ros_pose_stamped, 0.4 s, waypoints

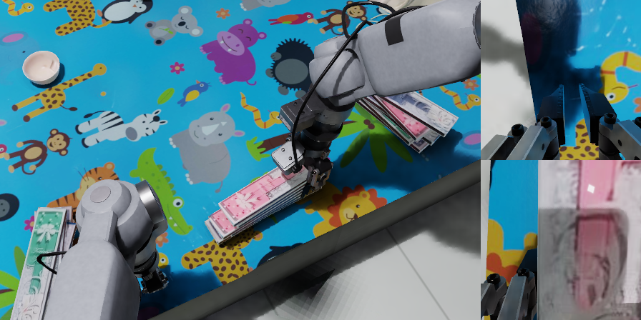R 518 -127 29, -2 17 -99, 99 14 0, 50. L 462 173 22, 1 -12 -99, 100 0 1, 14. Camera 100 200 1015, 45 -23 -86, -45 -89 0
right_pose: {position: {x: 0.5181, y: -0.1266, z: 0.0286}, orientation: {x: -0.655, y: -0.751, z: -0.057, w: 0.063}}
right_gripper: {position: 0.0499}
left_pose: {position: {x: 0.4617, y: 0.1729, z: 0.0221}, orientation: {x: 0.706, y: 0.706, z: -0.039, w: 0.045}}
left_gripper: {position: 0.0141}

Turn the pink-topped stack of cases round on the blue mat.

right_pose: {position: {x: 0.5181, y: -0.1266, z: 0.0206}, orientation: {x: -0.681, y: -0.727, z: -0.062, w: 0.063}}
right_gripper: {position: 0.0405}
left_pose: {position: {x: 0.4862, y: 0.1326, z: 0.0221}, orientation: {x: 0.705, y: 0.707, z: -0.040, w: 0.044}}
left_gripper: {position: 0.0142}
